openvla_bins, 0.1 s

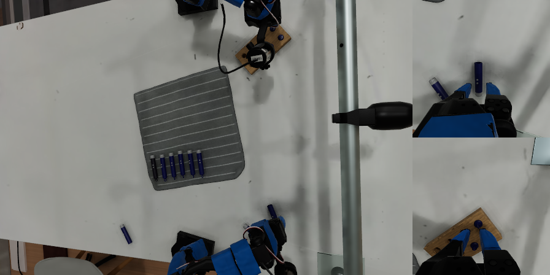R 142 -242 593, 35 -6 94, 94 -5 -35, 14. L 155 189 629, 34 -6 94, 87 -37 -33, 23. Camera 665, -34 6 -94

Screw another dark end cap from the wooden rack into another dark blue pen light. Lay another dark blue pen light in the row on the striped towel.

130 128 131 128 127 127 31 130 128 132 128 129 128 54
